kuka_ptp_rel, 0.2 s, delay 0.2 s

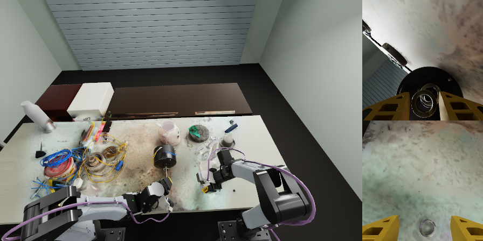R joints 10 87 32 -27 -45 -86, 200 -156 35, -3 71 -70, 99 13 9, 44. L joints -66 87 26 22 -27 109, 213 21 69, 70 -45 -55, -2 77 -64, 23. Camera -88 -46 847, 67 -2 -75, -5 -100 -1

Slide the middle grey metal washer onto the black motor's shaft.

R: GRIP(44.3)
L: PTP_REL {A1 0.11, A2 -0.18, A3 -0.08, A4 -0.12, A5 0.06, A6 0.05}
L: GRIP(19.6)
